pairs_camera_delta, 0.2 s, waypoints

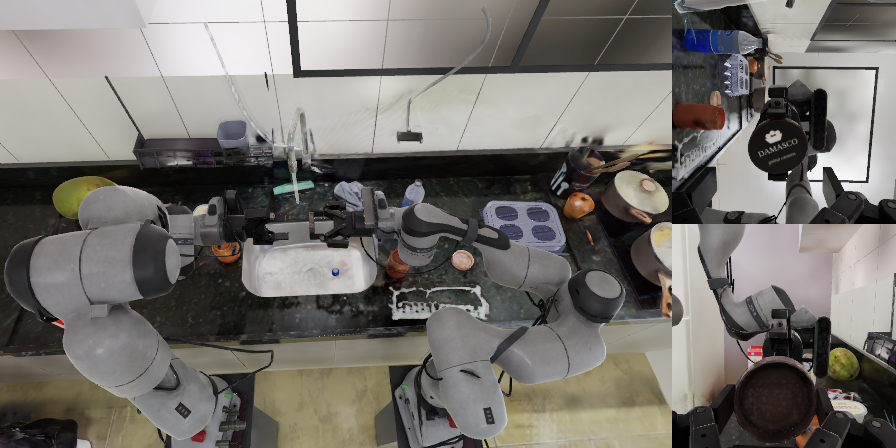R -67 3 1036, -100 2 -5, -5 -84 54, 71. L -134 9 1034, 100 -3 4, 2 -54 -84, 88. Camera 1158, 1 -53 -85

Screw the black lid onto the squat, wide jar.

R: position x=+3 y=+2 z=+1 rotation rx=+0.7 ry=+0.7 rz=-0.3 grip=-40 | L: position x=+1 y=-1 z=+0 rotation rx=+0.2 ry=+0.2 rz=+0.1
